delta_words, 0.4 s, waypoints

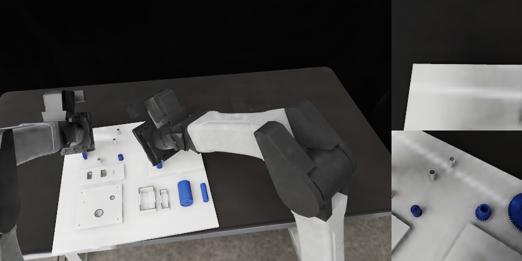R -103 637 510, -49 70 52, 73 1 69, 41. L -309 657 548, -14 71 69, 98 0 19, 34. Camera 707, 0 73 68, 100 1 0

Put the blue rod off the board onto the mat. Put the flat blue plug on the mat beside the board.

R right 2 down 20 near 2 tipnear 1 cw 1 tipright 1 open 1 L left 6 down 12 away 2 tipaway 1 open 1
